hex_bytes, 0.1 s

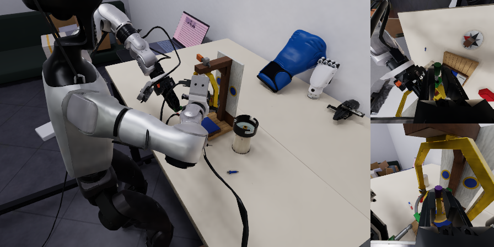R 59 415 635, 26 10 96, 97 0 -26, 15. L -30 445 592, 49 69 -53, -36 71 60, 13. Camera 585, 0 65 76, 100 1 0

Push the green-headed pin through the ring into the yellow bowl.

8008008008077FF805FFF7EB8037FE8007F8800FFF
